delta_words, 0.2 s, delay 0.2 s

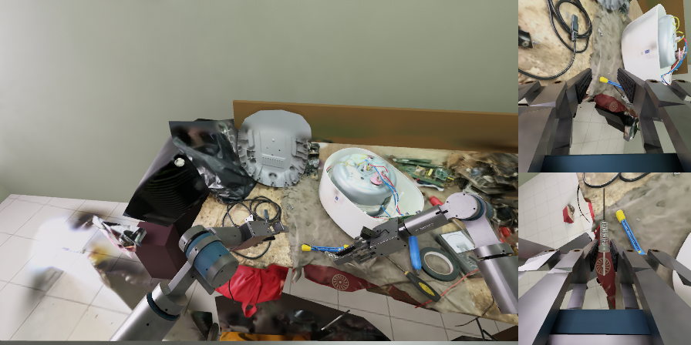R 255 719 378, -54 84 10, 44 18 88, 20. L 63 659 428, 51 70 50, 76 -64 12, 44. Base. Camera 808, 0 68 73, 100 0 0

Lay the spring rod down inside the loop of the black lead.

R left 52 up 8 away 14 tipnear 7 cw 19 tipleft 8 close 16 L right 0 tipaway 0 close 1 B500500500
